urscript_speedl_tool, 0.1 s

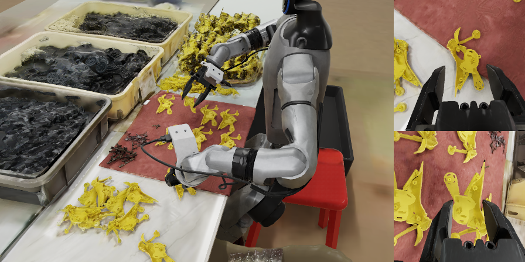R -20 631 996, -55 70 -46, -81 -57 11, 38. L -36 649 678, -23 77 60, 93 -1 38, 55. Camera 687, 0 60 80, 100 0 0

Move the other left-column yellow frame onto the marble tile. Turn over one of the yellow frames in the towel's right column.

speedl(in_tool([0.000, 0.000, 0.000, 0.00, 0.00, 0.00]), a=5) # right
rq_move(255) # right
speedl(in_tool([0.018, 0.008, 0.052, 0.03, 0.06, 0.00]), a=5) # left
rq_move(84) # left
